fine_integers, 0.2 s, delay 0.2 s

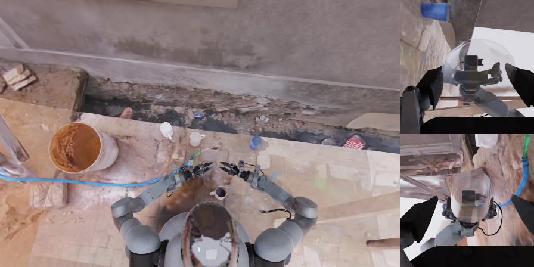R 455 -89 251, 38 92 -7, -8 -4 -100, 92. L 449 -37 252, 39 -92 -1, 9 3 100, 74. Camera 75 22 1609, 40 1 -92, 3 -100 0
45478,-8892,25088,-16011,3692,-2576,9180,44924,-3670,25220,15380,3875,2460,7395

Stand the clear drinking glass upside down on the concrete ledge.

46561,-7172,25145,-16015,3676,-2640,9220,44921,-3689,25240,15389,3878,2462,3348
